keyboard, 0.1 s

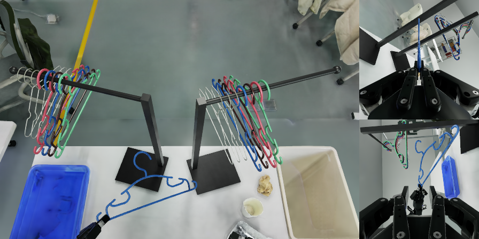R 155 879 62, -86 4 51, 0 100 -9, 39. L -254 891 118, 67 17 72, 46 -86 -22, 6. Camera 1223, -1 88 48, 100 1 0

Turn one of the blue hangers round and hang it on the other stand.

L> a5 r2 s2 i2 q2 j3 x6
